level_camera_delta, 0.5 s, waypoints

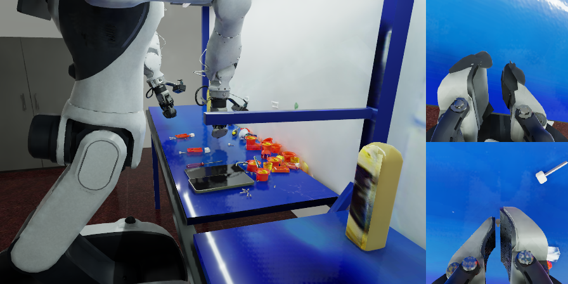R 22 293 1044, 0 100 0, 46 0 -89, 3. L -184 262 1285, 40 92 0, 58 -25 -78, 8. Camera 324, 0 29 96, 100 -1 0

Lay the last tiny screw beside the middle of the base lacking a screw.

R442496406516530505497 L500500500500500500499
